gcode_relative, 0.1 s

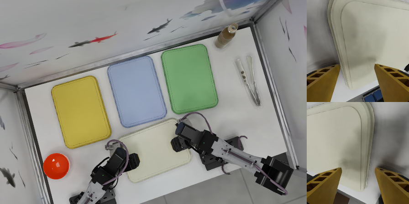R 100 -159 24, 0 33 -94, 1 -94 -33, 72. L 100 105 25, -2 -34 -94, 0 -94 34, 74. Camera 230 -65 1212, 7 -3 -100, -34 -94 0

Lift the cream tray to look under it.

T1 G91 G1 X0.4 Y3.7 Z2.0 A0.8 B0.0 C0.3 S73.3
T2 G91 G1 X0.0 Y-3.8 Z1.9 A-0.8 B0.1 C-0.2 S72.8
